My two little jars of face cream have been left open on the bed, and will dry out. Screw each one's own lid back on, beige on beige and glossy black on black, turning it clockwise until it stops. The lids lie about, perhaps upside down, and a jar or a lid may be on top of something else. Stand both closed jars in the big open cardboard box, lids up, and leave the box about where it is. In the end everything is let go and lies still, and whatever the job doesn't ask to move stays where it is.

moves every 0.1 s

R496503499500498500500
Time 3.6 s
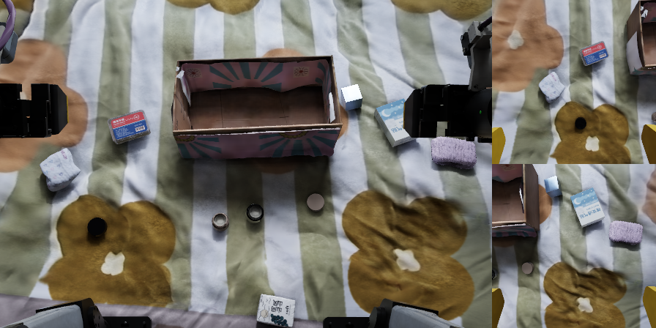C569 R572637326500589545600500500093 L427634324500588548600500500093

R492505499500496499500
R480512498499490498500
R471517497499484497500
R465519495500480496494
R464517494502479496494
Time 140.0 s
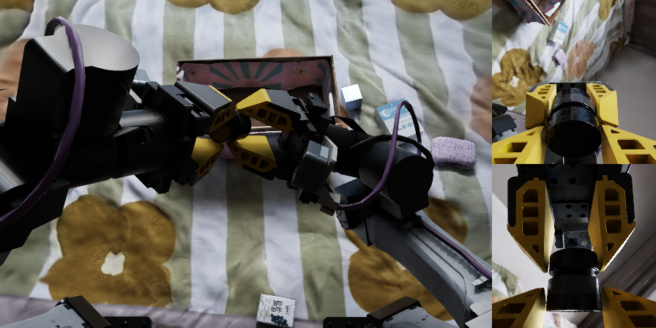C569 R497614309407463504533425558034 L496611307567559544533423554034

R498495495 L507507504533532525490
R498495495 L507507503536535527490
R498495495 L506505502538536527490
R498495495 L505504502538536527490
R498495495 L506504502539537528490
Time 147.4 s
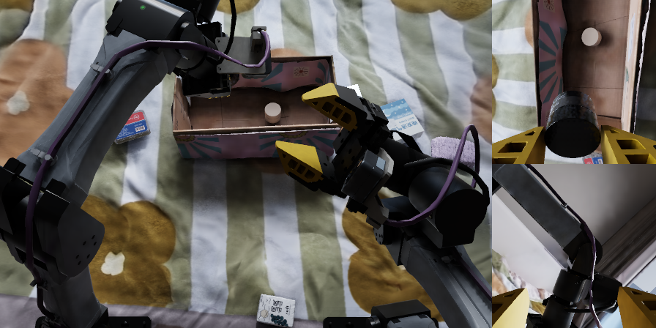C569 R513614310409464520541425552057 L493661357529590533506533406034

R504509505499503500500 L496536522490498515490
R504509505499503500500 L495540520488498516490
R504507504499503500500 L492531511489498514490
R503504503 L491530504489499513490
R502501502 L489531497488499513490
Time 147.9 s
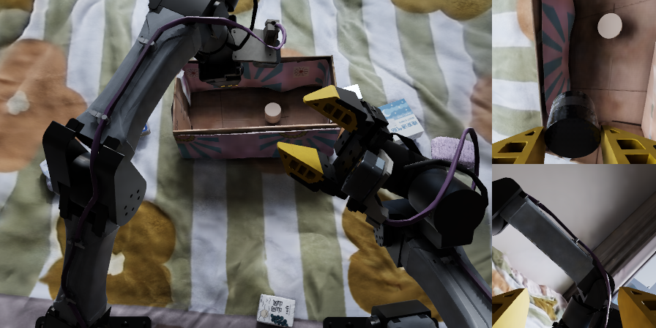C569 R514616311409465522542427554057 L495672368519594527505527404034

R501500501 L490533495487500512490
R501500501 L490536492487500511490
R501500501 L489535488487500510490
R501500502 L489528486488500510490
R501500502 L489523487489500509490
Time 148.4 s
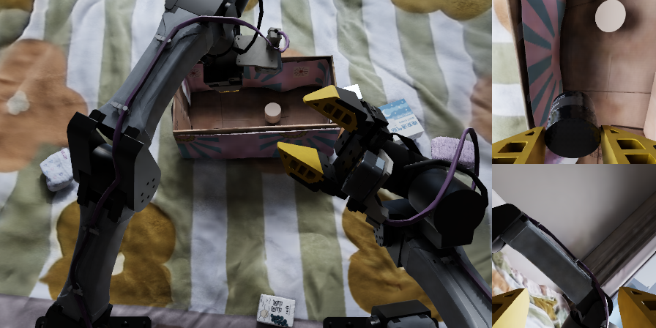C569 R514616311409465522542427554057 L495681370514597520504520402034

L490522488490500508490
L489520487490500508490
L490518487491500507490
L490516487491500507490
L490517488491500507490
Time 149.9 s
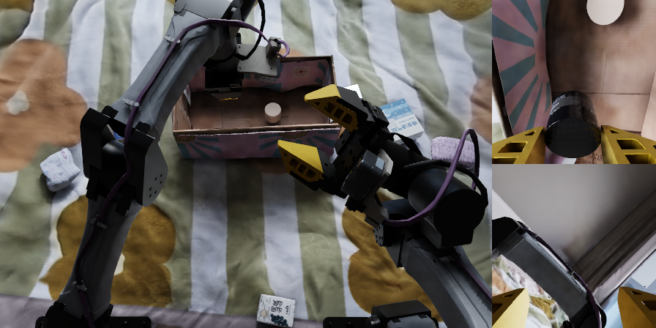C569 R514616311410464523543426552057 L494688369510599514503514401034

L492507489494500505490
L494504491496500504490
L495501493497500503490
L495501494497500502490
L496501494497500502490
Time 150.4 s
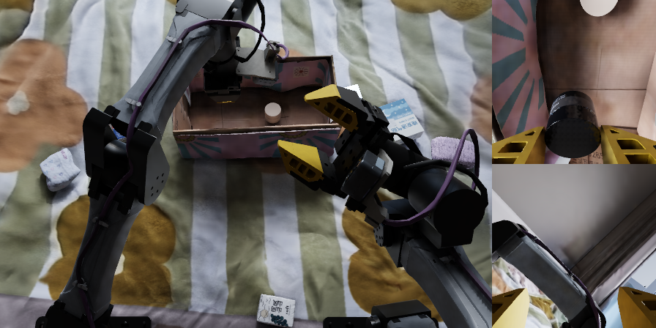C569 R514616311410464523543426552057 L493689368507599512503512401034

L497501494497500502490
L497501494497500501490
L496502494497500502490
L496502494497500502490
L497502493497500502490
L497502494497500502490
L497502494497500502490
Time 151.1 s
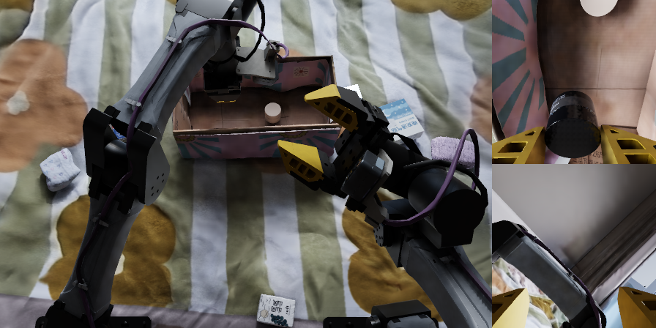C569 R514616311410464523543426552057 L493689368507599512503512401034

L496502494497500502490
L496502494497500501490
L496502494497500501490
L497502494497500502490
L498502493497500502490
L497505493497500502490
L497508494496500502490
L497509494496500502490
L497512493496500502490
L497514493496500502490
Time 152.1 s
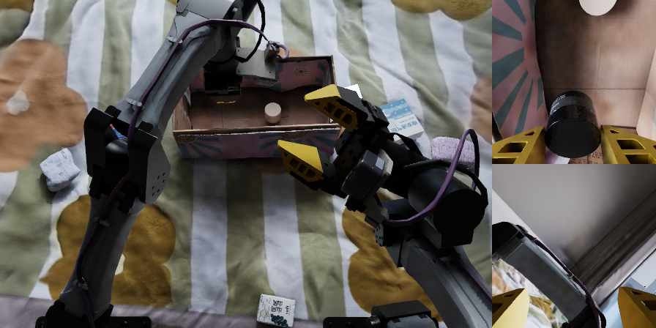C569 R514616311410464523543426552057 L493690368507599510503510401034

L497516493495500503490
L498513495497500502490
L499512497497500502490
L499514497497500502490
L499515496496500502490
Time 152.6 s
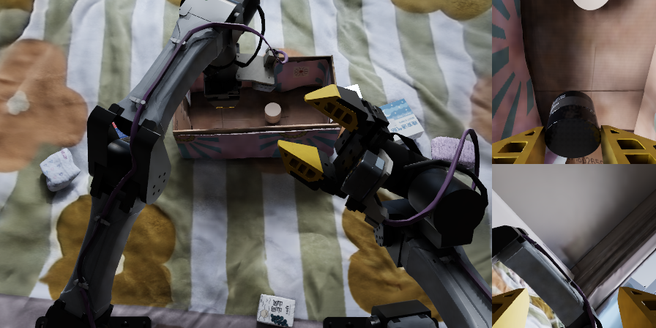C569 R514616311410464523543426552057 L493694367505600508503508400034

L499516496497500502490
L500515496497500502490
L499516496497500502490
L500516495496500502490
L499518495496500502490
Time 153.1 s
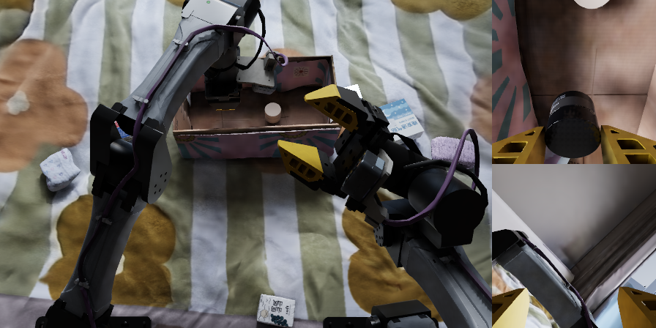C569 R514616311410464523543426552057 L493696367505600507503507400034

L499519494495500502490
L499519494496500502490
L499518494496500502490
L500518493496500502490
L500517494496500502490
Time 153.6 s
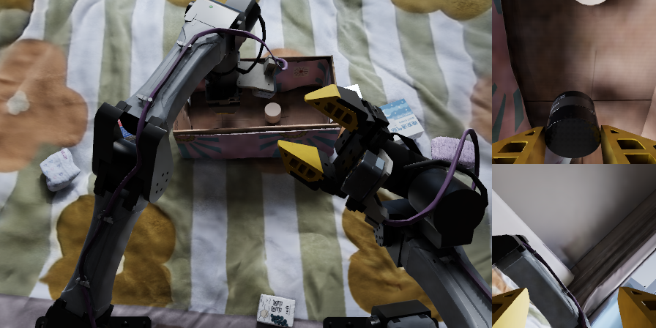C569 R514616311410464523543426552057 L493700367504600505503505400034

L500518493495500503490
L500520493495500503490
L500519493496500502490
L500514494497500502490
L501513494
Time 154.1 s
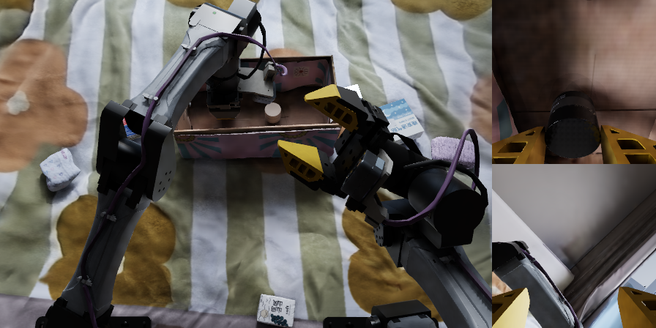C569 R514616311410464523543426552057 L493705367503600502503502400034

L501513494
L500515493
L500516493497500501490
L500515494
L500514495
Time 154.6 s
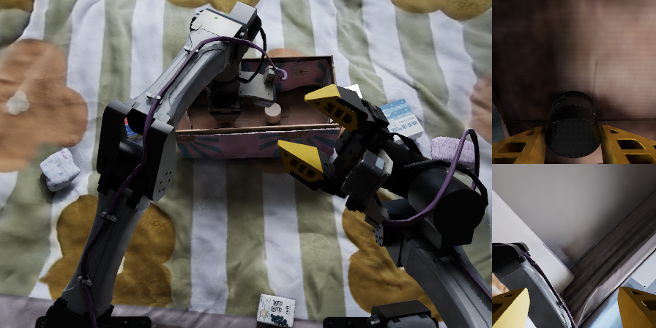C569 R514616311410464523543426552057 L493708366502600502502502400034

L500515494
L500516493
L500500500500500500490
hold
L500499500
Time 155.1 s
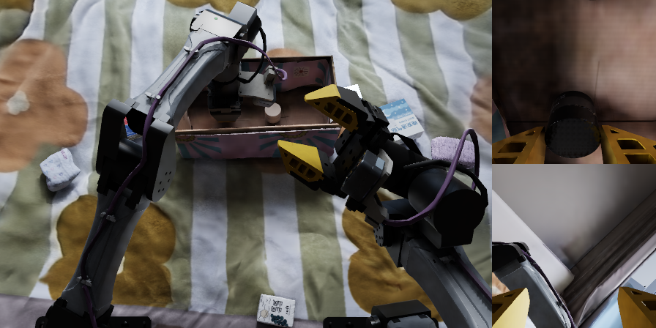C569 R514616311410464523543426552057 L493708367503600503502503400034

hold
hold
L500502499
L500502498
L499502498
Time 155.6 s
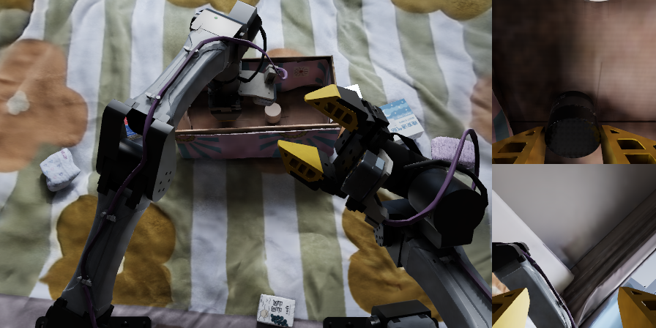C569 R514616311410464523543426552057 L493708367503600503502503400034

L499502498
L499502498
L499501498
L499502498
L499502498499500500514
L499502498499500500513
L499502498499500500509
L500502497
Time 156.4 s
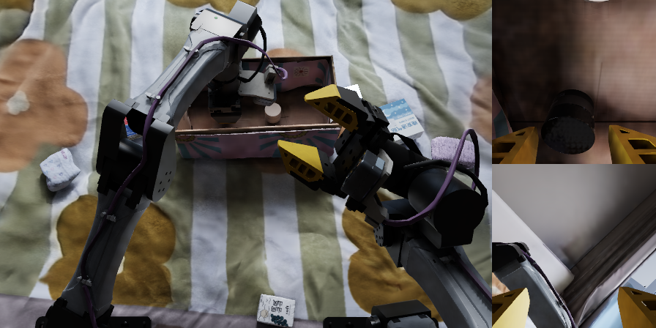C569 R514616311410464523543426552057 L493708367503600503502503400046

L500502497
L500502497
L499502497
L499502497
L499499497
L499496497500500500500
L499484497502500499500
L498472498504500498500
L498456498507500497500
L498439499510500495500
L498426500512500494500
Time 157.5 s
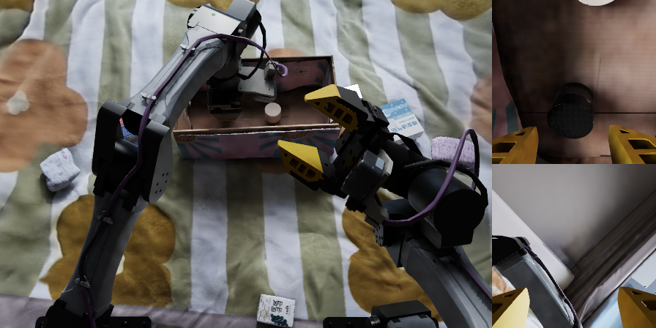C569 R514616311410464523543426552057 L493702368505600507503507400046

L497422500513500493500
L496428497511500494500
L496433496510501495500
L495442496508500496500
L495450495506500497500
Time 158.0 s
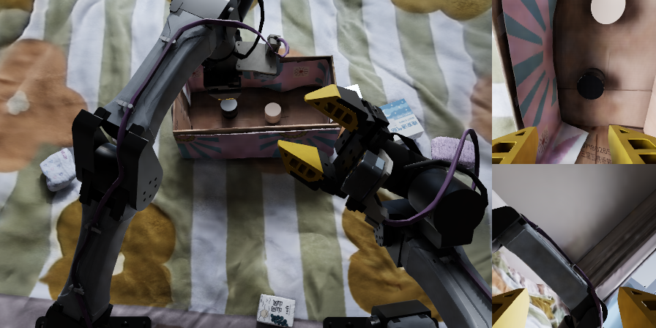C569 R514616311410464523543426552057 L494683370511597519503519402046

L494462493504500498500
L493470493503500498500
L493477492
L494478493
L494478493
L494478493
L494479493
L494479493
L494479493
L494479493
L494479493
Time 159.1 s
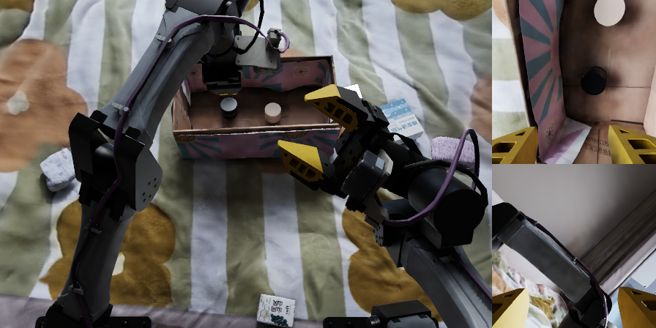C569 R514616311410464523543426552057 L494680369512597521503521402046

L494479493
L495480495
L496486496
L496493497
L497496498
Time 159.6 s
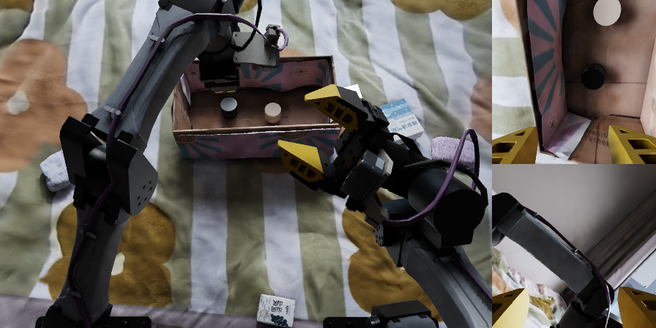C569 R514616311410464523543426552057 L494676368513597523503522403046

L497496498
L497496498
L497496498
L497496498
L497496498
L497496498
L497496499
L497495499
L497495499
L497495499
L497495499
L497495499
L497495499
L497495499
L497495499
L497495499
L498495499
L498496499
L499498499
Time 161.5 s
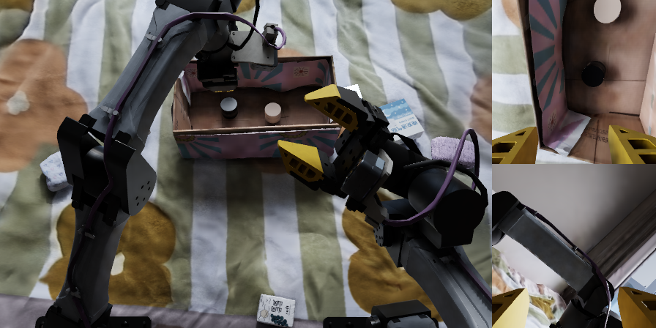C569 R514616311410464523543426552057 L493675368513597523503523403046

done
